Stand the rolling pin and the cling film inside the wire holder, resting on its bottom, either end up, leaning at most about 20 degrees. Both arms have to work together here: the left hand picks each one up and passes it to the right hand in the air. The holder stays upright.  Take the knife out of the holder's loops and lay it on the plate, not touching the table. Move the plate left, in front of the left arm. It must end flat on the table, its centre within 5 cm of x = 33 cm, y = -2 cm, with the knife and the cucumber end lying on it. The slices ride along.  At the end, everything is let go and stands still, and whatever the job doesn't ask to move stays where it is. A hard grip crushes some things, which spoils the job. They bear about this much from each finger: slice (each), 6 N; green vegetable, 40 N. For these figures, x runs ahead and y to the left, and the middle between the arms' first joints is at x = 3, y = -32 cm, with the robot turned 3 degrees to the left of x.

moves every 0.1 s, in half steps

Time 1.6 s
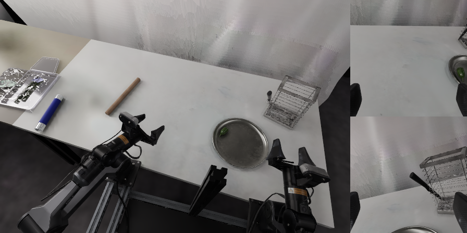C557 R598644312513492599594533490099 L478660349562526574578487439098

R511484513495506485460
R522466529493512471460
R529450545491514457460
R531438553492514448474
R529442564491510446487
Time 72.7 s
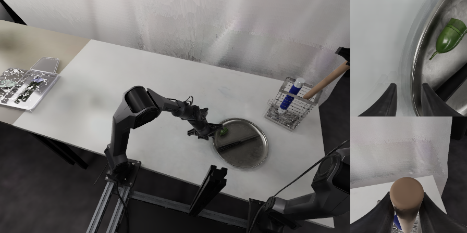C557 R642593365532550580590510458026 L543701352549587499587452492025

R506568527494498502490 L519524500
R504572526496498501490 L516522499
R501566523 L515518500
R496566520500496500490 L512514498
R495568518 L510512499
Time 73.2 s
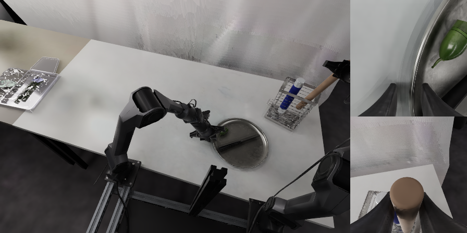C557 R646612369531556577590509457026 L546706352549587499587451492025

R494558514 L508510500
R489558512 L504510499
R487554511506498498490 L499510498
R488546508506498498490 L497510497
R488540508506498498490 L497510497
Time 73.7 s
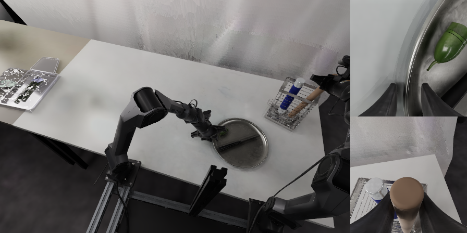C557 R646628370531558576590509457026 L548706352550586499586450492024

R490530507508498498490 L497510497
R490522507508498498490 L495508497
R489516505508498498490 L495508497
R489510505506498500490 L494508495
R489506505506498500490 L495508497
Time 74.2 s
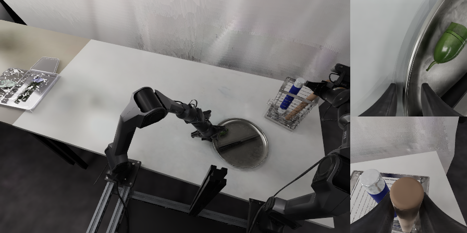C557 R645634371531557576590509457026 L548706352550586499586450492024

R489504505 L495508497
R491506505 L495508497
R491508505 L495506497
R492510507 L495506497
R489506505 L495508497
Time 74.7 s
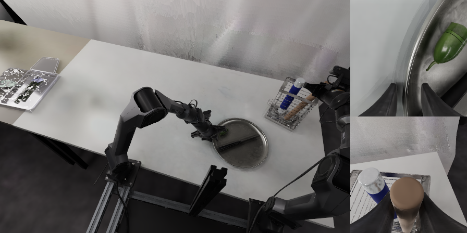C557 R645636371531555578590509457026 L548706352550586499586450492024

R489506505 L495508497
R489506504 L495506497
R490504503501498502527 L495506497499500503492
R490504503501498502527 L495506497499500503492
R490506503501498502522 L497506497499500503487
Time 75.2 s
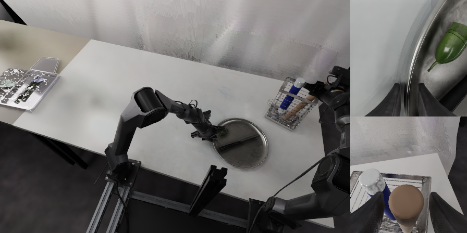C557 R645636371531554578590509458049 L547706352550587499586450492014

R490506503 L497502497498500501489
R494504500 L497500497498500501492
L495500497498500501494
L495500497498500501495
L495500497498500501495
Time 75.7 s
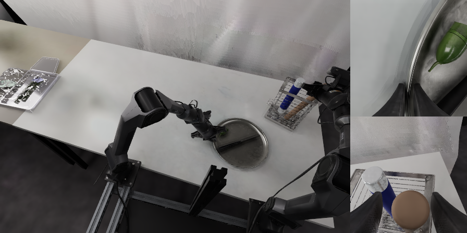C557 R644637372530555578590510458051 L548707352550587499586450492008

L496502499
L496502499
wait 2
R490486482 L482494502
R483476466 L466488506501498502493
R476464451 L444486515500496500493
R476462445 L427486521500494500493
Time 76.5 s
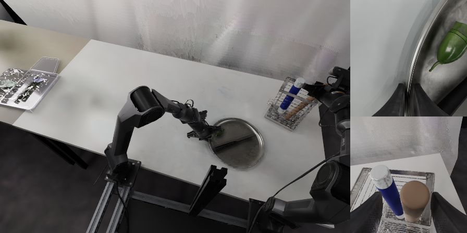C557 R641632367530553579591510459051 L541707353548588499587452493009

R486476461 L448486521
R489478459 L448486522501494497492
R488478456 L441486527501494496492
R492482461 L449486524501494496492
R491476459 L444486528503494495492
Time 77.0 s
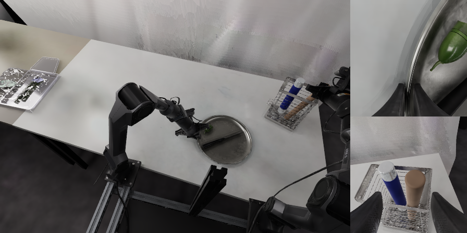C557 R637626360529553580591510460051 L528706356548588499588452495009

R490474455 L438486530503492497492
R491478459 L446486527503492497492
R496488474 L443486531503492497492
R502498487 L435486533505492496492
R506502492 L445486532505492496492
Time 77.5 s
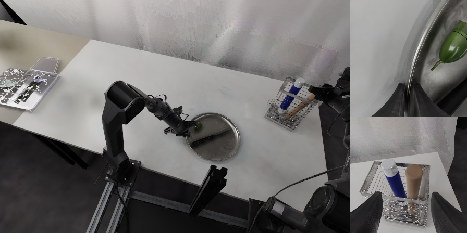C557 R635622355529553580591510460051 L514706358548588500588452499009

R506502494 L442486535505492496492
R506502494 L436484537506492498492
R506502494 L446486534506492498492
R505500494 L440486536508494498492
R503498497 L434486537508494498492
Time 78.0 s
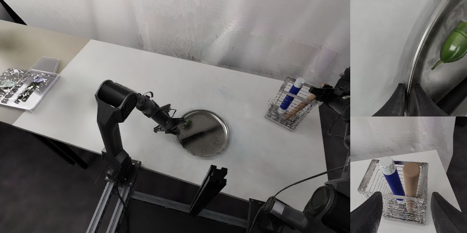C557 R636623354530554579591510459051 L501706362549587501587451504009

L442486535508496500493
R500496500 L438486536508496500493
R500496500 L430486539509496501493
L440486538509496501493
L435486539511494501493
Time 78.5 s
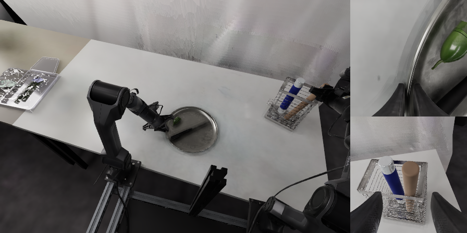C557 R636623354530554578590510459051 L489706365549587502587451507008

L427488540511494501493
L437488539511496501493
L433488540509496503493
L425490542509496503493
L433490542509496503493
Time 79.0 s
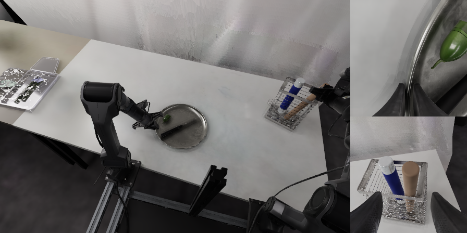C557 R636623354530554578590510459051 L476706368550587504586450511008

L428492546510496505493
L421492548510496505493
L428492546510496505493
L423492547511496507493
L414492548511494507493
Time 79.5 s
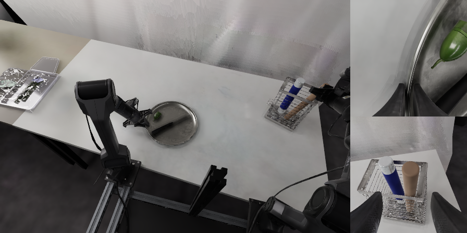C557 R636623354530554578590510459051 L464706372551586505585449513008

L425492547511496507493
L416492547511494507493
L411492549511494507493
L422492545509496510493
L420494544509496510493
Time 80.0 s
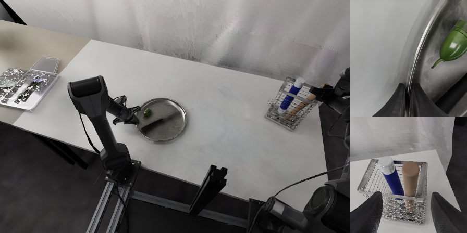C557 R636623354530554578590510459051 L451706376551586507584449516008

L418496545509496510493
L417504543509494510493
L425508540509494510493
L444506534509496510493
L456504528508498512493
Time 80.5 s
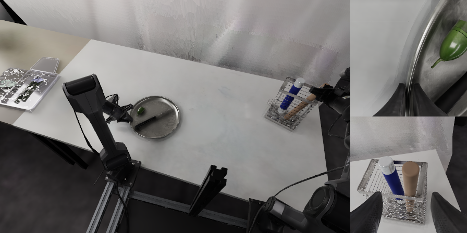C557 R636623354530554578590510459051 L443706379553584508583446517008

L464504526509498514519
L466504525509498514519
L466502525509498514515
L459510523508496518500
L459510523508496518500
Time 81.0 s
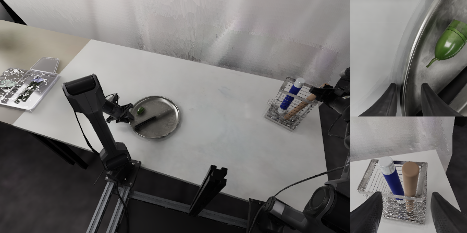C557 R636623354530554579590510459051 L444705379555583508582445517024

L459510523508496518500
L459510523508496518500
L452484521508496518500
L446464521508496518500
L446460521507496517500
L457448522510498512500
L469442520509500508500
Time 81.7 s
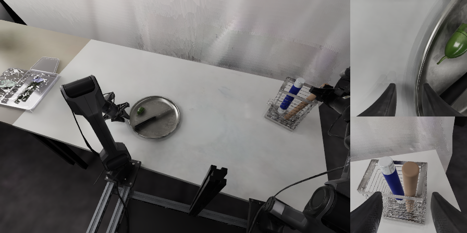C557 R636623354530554579590510459051 L438702379549587509585450518026

L472442519508500506500
L474448519508500506500
L476454518508500506500
L476458518508500506500
L477458520510500505500
